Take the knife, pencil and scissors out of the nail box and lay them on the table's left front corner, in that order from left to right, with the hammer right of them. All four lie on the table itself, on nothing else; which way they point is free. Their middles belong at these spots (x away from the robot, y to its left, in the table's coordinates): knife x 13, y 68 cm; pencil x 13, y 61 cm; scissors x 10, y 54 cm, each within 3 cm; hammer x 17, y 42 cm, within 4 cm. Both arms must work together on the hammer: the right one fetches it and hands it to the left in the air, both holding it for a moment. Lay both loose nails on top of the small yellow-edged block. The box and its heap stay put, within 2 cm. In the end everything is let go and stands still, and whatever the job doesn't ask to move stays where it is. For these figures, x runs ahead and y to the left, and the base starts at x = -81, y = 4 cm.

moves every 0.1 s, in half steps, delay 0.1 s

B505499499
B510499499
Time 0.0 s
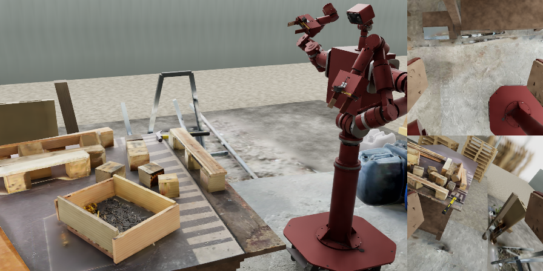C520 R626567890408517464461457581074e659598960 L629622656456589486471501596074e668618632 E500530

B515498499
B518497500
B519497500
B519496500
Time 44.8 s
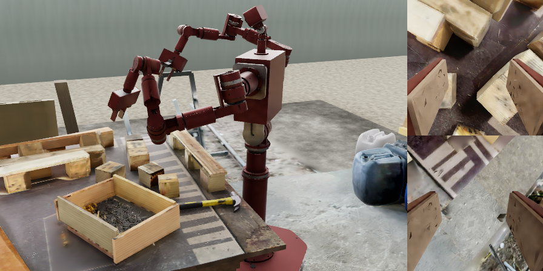C520 R442630835454585475416466542046e538576887 L400646705460589523551501586042e451632643 E500530

B510502479
B510503479
B510503479
B510503479
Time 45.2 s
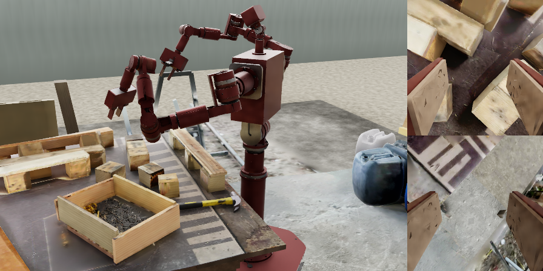C520 R443630840453585477417466545046e541576888 L395646712461589525554501584042e444632648 E500530

B507502485
B505501490
B503500495
hold
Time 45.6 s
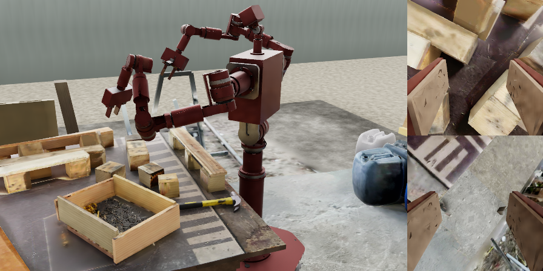C520 R444630843452585478419466547046e543576889 L393646717461589526556501583042e439632651 E500530

hold
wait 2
L494502489498498501500e501498493
L480506458493492499500e503490476
L466510414487484498500e509478452
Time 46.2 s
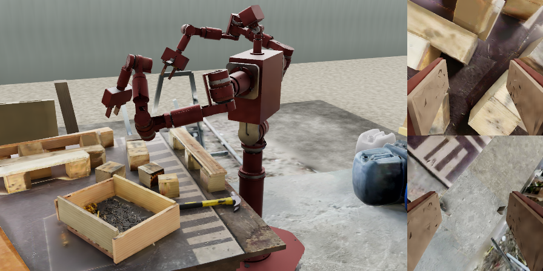C520 R444630843452585478419466548046e543576889 L391648714462590523555502584042e440630648 E500530

L454512370484476495500e517468430
L453514330481466494500e527460414
L460514292480458492500e540456400
L476514263482454487500e553456395
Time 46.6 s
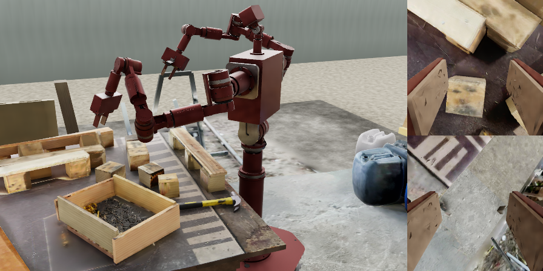C520 R444630844452585479419466548046e543576889 L382651680463593501534513593042e446623633 E500530

L498514236483448484500e569456391
L530518224487444484500e583462392
L564524221493440483500e598470398
L598530237498440483500e604478410
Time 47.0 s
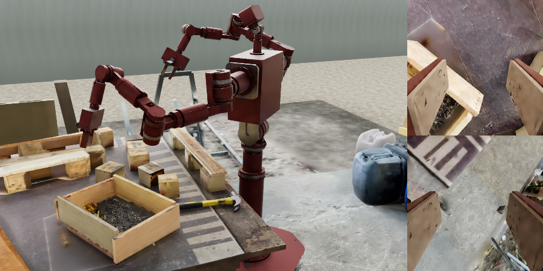C520 R444630844452585479419466548046e544576889 L388655623479596480497520598042e462616612 E500530

L628536251501440481500e612486420
L647544283507444483500e608496435
L654548321510448485500e606504448
L644546362510456488500e591506463
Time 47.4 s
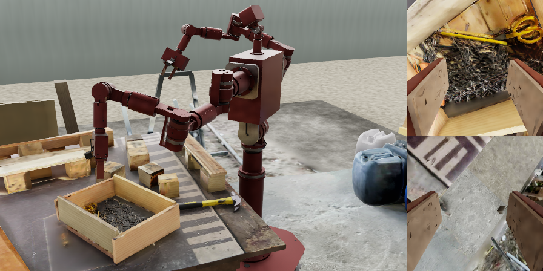C520 R444630844452585478419466548046e543576889 L417664576501598479460519590042e483614597 E500530

L632544394508464489500e579508474
L601536431507472492500e557508483
L559520462504484495500e532506492
L520506487e512502498
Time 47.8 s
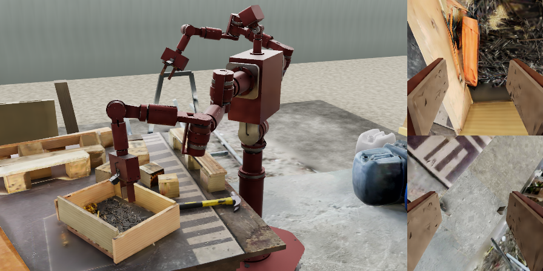C520 R444630843452585478419466547046e543576889 L441671559511598485443518580042e497615592 E500530

hold
hold
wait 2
L499514498e504500500
L502548490500504500500e512500498
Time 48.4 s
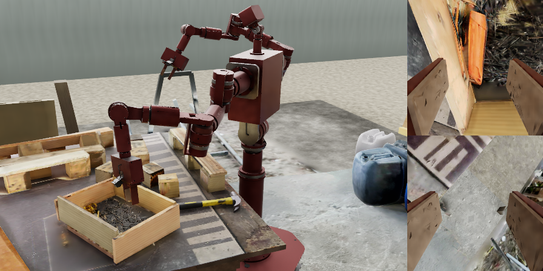C520 R444630843452585478419466547046e543576889 L440672559510598485443518580042e499615592 E500530

L508584485e521500496
L519606485500504500500e527498495
L528602490e527500495
L524568494e517500498
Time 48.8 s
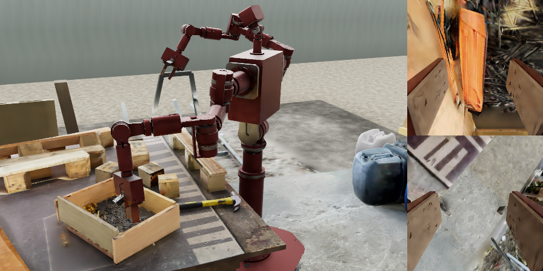C520 R444630843452585478419466548046e543576889 L443692556510598485446518582042e502615591 E500530

L512526498e506500499
L504504498
hold
hold
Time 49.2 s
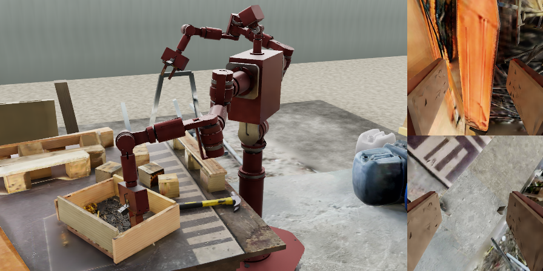C520 R444630843452585478419466548046e543576889 L444695556510598485446518582042e504615591 E500530

hold
L500502500
L501504497
L501504497
L502504499
L501504497
hold
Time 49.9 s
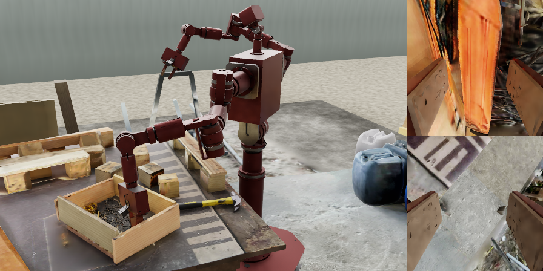C520 R444630843452585478419466548046e543576889 L445696555510598485446518582042e504615591 E500530

L500502500
L500504500
L500506500
L500506500
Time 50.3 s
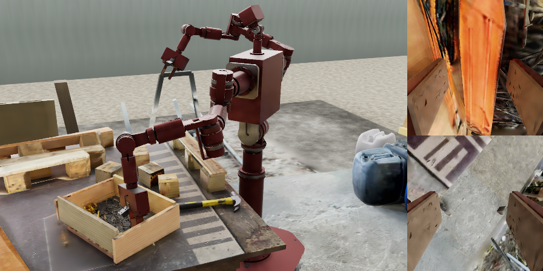C520 R444630843452585478419466548046e543576889 L445697555510598485446518582042e504615591 E500530

L500504500
L500504500
L500506500
L500506500
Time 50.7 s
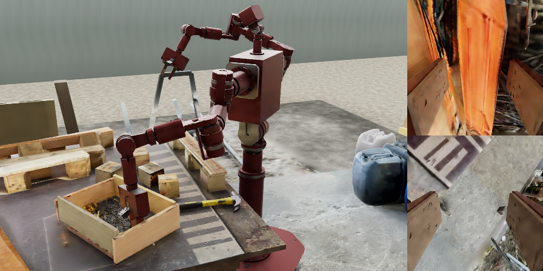C520 R444630843452585478419466548046e543576889 L445698555510598485446518582042e503615591 E500530

L500504500
L501504502
L500506500
L500506500
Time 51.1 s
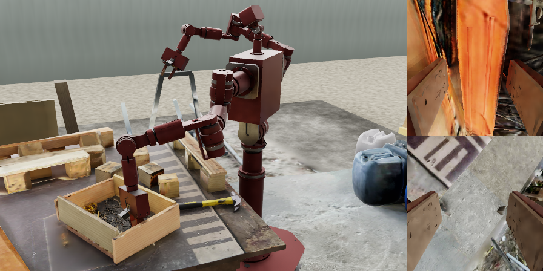C520 R444630843452585478419466548046e543576889 L445699555510598485446518582042e503615591 E500530

L500504500
L500504500
hold
L500504500
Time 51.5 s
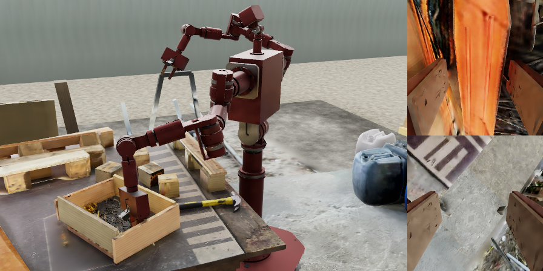C520 R444630843452585478419466548046e543576889 L445700555510598485446518582042e503615591 E500530

L500504500
L498504501
hold
L500504500
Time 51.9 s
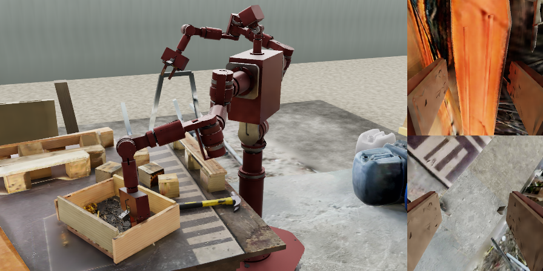C520 R444630843452585478419466548046e543576889 L445700555510598485446518582041e503615591 E500530

L500500500
hold
L498502501
hold
L500500500500500500460
L500500500500500500460
L500500500500500500470
L500500500500500500470
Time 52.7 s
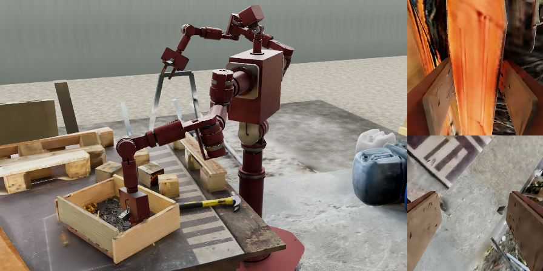C520 R444630843452585478419466548046e543576889 L445700555510598485446518582031e503615591 E500530

L500500500500500500470
L500488500
L498476501
L496458505
L495442507
L491426514
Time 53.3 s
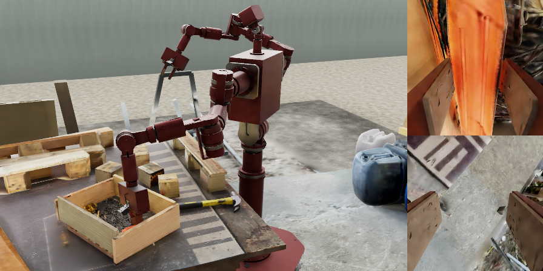C520 R444630843452585478419466548046e543576889 L444692556510598485445517582031e504615591 E500530

L486414521
L482410525
L478410527
L488450515
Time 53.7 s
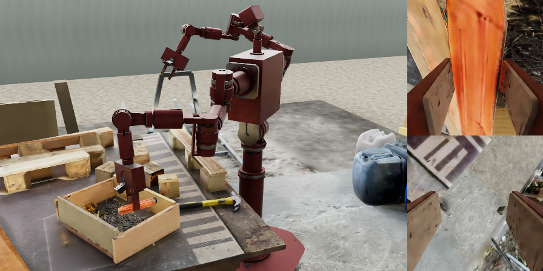C520 R444630843452585478419466547046e543576889 L441672561510598485445518582031e502614591 E500530

L496488505
hold
hold
hold
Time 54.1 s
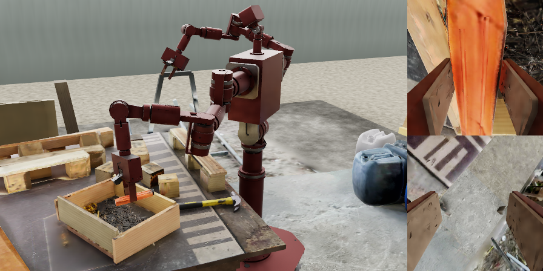C520 R444630844452585478419466548046e543576889 L439671562509598485446517582031e500614592 E500530

L503498496500498500490e500500500
L509494486497488504490e506502499
L517486473495476507490e517506498
L529480460497466511490e523510497
L540480452496456514490e530514497
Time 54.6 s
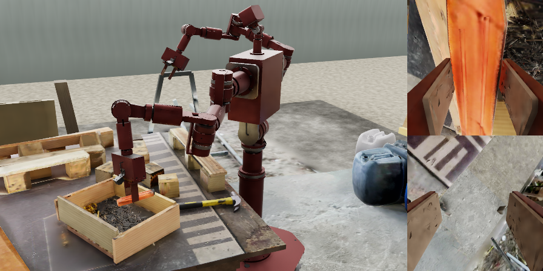C520 R444630844452585478419466548046e543576889 L443668557507598484433517572031e503615591 E500530

L554480444495444516490e539520497
L567482439496436518490e544526497
L579488440498430517490e546530501
L594496443499424519490e549536503
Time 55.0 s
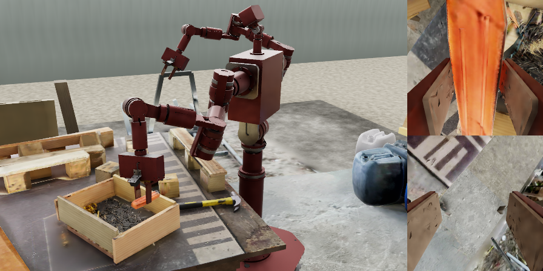C520 R444630844452585479419466548046e543576889 L457664544503598483405508532031e511621591 E500530

L604508449500420518490e551542507
L615520457505414518490e549546510
L625534467508410516490e549552515
L628546482509412513490e544556519
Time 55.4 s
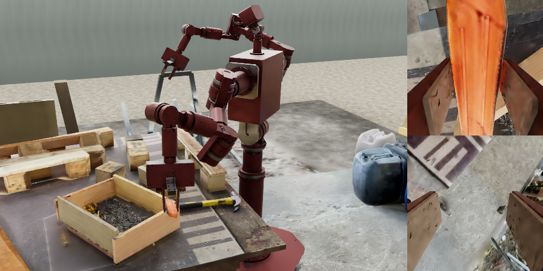C520 R444630844452585479419466548046e543576889 L481668535500599486406496467031e521630593 E500530

L625556497512414510490e542558523
L622568512515414508490e536556526
L618574526517416507490e534558530
L608578538518420504490e529558532
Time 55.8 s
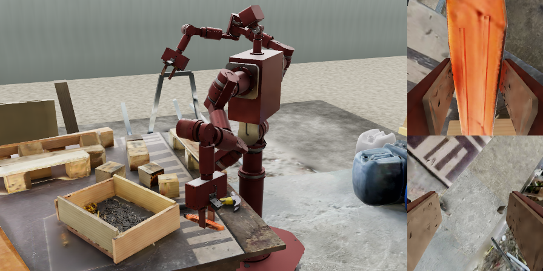C520 R444630844452585478419466548046e543576889 L508681537500600496446497416031e529642599 E500530

L597578546519426501490e524554533
L582574552518434500490e519548531
L572570555520442499490e514544531
L556558550517452498490e510534527
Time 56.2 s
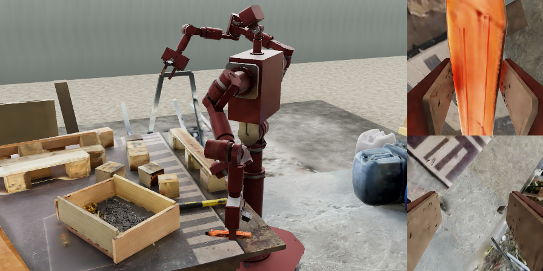C520 R444630844452585478419466548046e543576889 L526697547499600510495509401031e534652605 E500530

L542548545514460497490e508530523
L529534534510472497490e505522518
L517520518505486497490e503512510
L506508506e502504504
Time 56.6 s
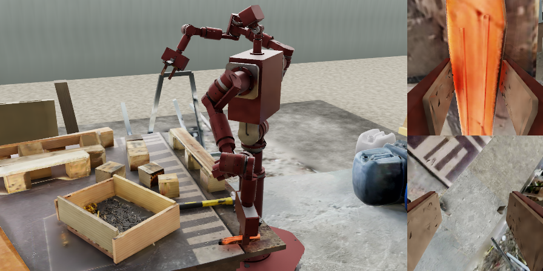C520 R444630844452585478419466548046e543576889 L533705554498599516517517403031e535657609 E500530

hold
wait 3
L500500500
L501504502
L500504500
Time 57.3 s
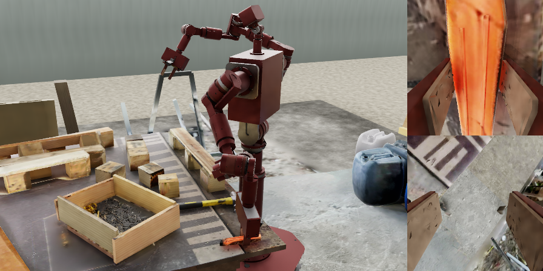C520 R444630844452585478419466548046e543576889 L533705555498599517517517403031e535657609 E500530

L500504500
L500504500
hold
L500502500
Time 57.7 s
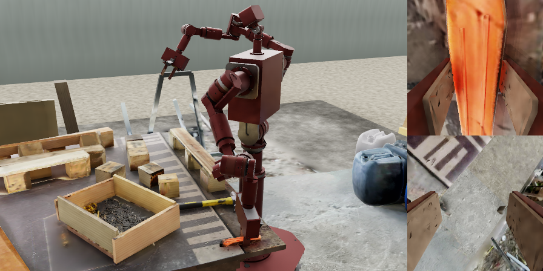C520 R444630844452585478419466548046e543576889 L533706555498599517517517403031e535658609 E500530

L500504500
hold
L500502500
L500504500
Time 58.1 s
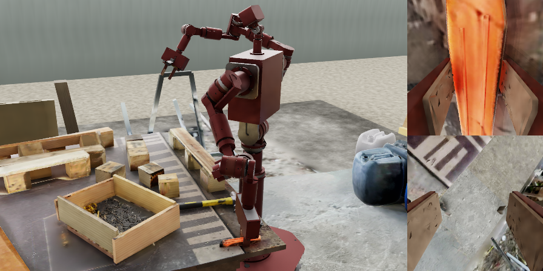C520 R444630844452585478419466548046e543576889 L533707555498599517517517403031e535658610 E500530

L500504500
L500504500
L500500500
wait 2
L500498500
L500496500
hold
L500498500
L500496500
L500498500500500500514
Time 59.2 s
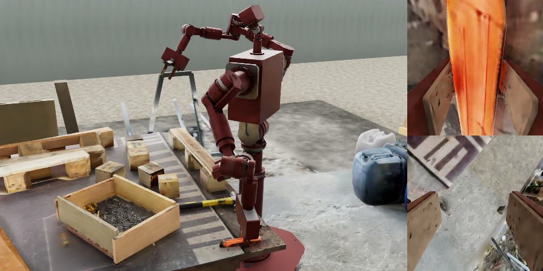C520 R444630844452585478419466548046e543576889 L533707555498599517517517403031e535658610 E500530

L500500500500500500510
hold
hold
hold
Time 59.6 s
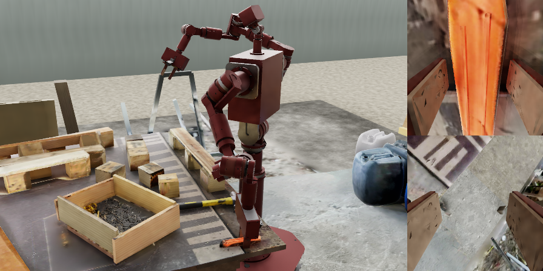C520 R444630844452585478419466548046e543576889 L533707555498598517517517403042e535658610 E500530

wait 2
L500486500
L500474500
L500458500
L500446500
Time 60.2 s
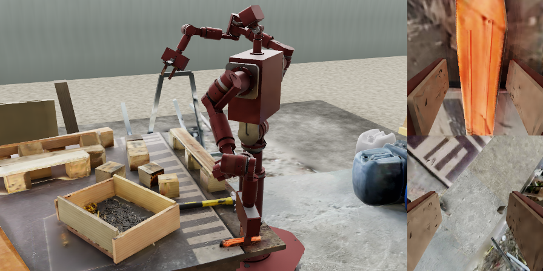C520 R444630844452585478419466548046e543576889 L534702555498598518518518403042e536656608 E500530

L500432500500500500481
L500418500500500500481
L501414497500502500493
L501416497
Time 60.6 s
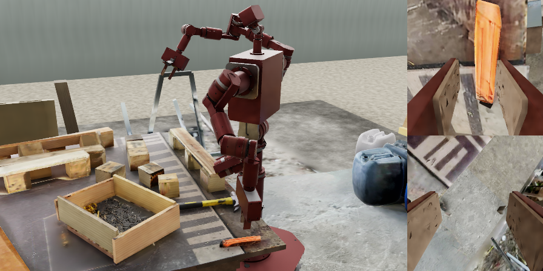C520 R444630844452585478419466548046e543576889 L534686555497598518517518403024e537649604 E500530

L500416500
L500414500
L499450498
L499486498
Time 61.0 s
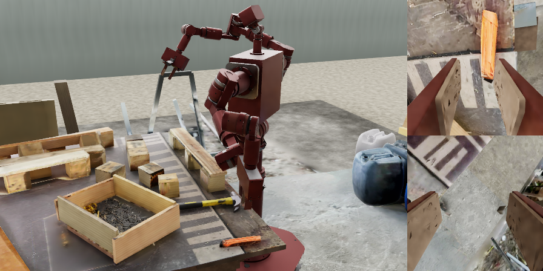C520 R444630844452585478419466548046e543576889 L534670555498599517517517403023e538642600 E500530

hold
hold
L483496493497506499500e492496498
L435484471491524500500e472482485
L366472448486548503500e443462474
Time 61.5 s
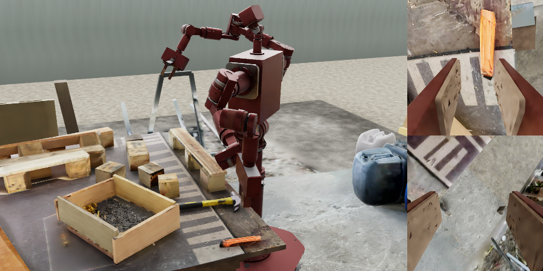C520 R444630843452585478419466547046e543576889 L528669552498599515510515402023e534638597 E500530

L304462445482570505500e415446468
L252460462480584506500e392436471
L217468499482592505500e374432480
L204482542486596503500e361432493
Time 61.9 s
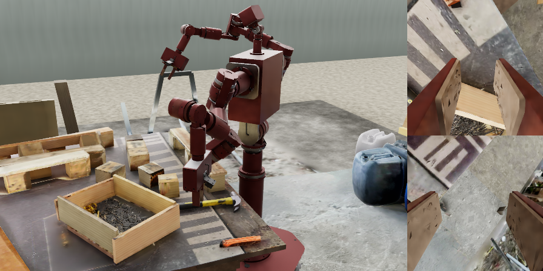C520 R443630843452585478419466547046e542576889 L479662544499600502452501412023e514627593 E500530

L215502585491592500500e356436510
L245520617497584499500e362446525
L293534631501572497500e378458534
L335542629501560497500e396468539
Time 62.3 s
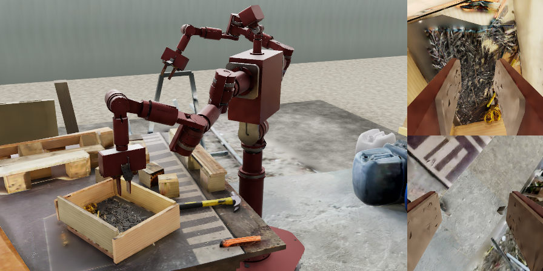C520 R444630844452585478419466548046e543576889 L424665567499600499409499458023e488616596 E500530

L389538603501544497500e426480535
L441522563501524497500e458490522
L479510525500508500500e484496508
L496502502
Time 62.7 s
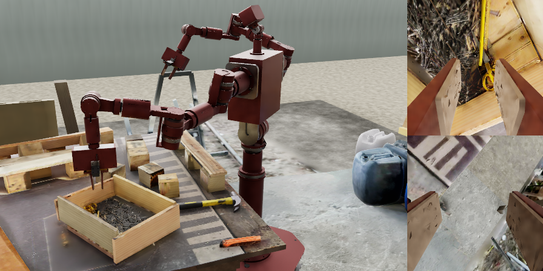C520 R444630844452585479419466548046e544576889 L407671582500600500402500479023e474612602 E500530

L503500496
hold
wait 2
L496516502e496500502
L488556504501504497500e495500503
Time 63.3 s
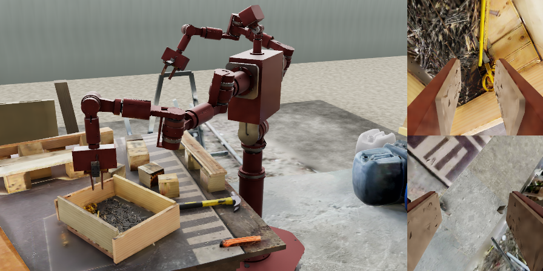C520 R444630844452585479419466548046e543576889 L407672582499600500402499479023e474612602 E500530

L488598504501506497500e493502504
L496618500e498504501
L505608493e498506501
L509574491e500504500
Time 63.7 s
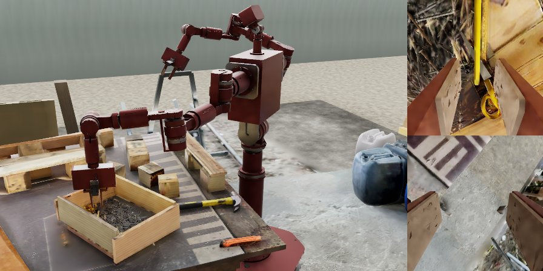C520 R444630844452585479419466548046e543576889 L406694582500600500402500481023e473613602 E500530

L506530494e502502499
L502506499
hold
hold
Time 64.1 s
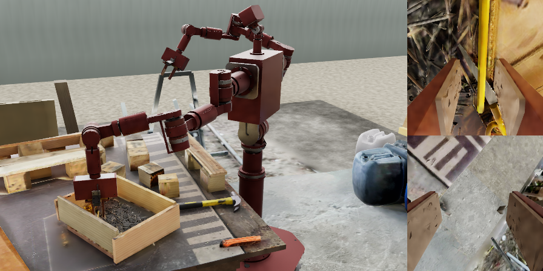C520 R444630844452585479419466548046e543576889 L406697581500600500402500481023e473613602 E500530

hold
L500502500
L500504500
L500504500
L502504499
L502504499
L500504500
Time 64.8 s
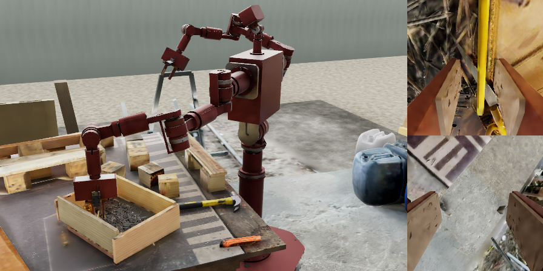C520 R444630844452585479419466548046e543576889 L406698581500600500402500481023e473613602 E500530

L500504500
L500504500
L500504500
L500504500
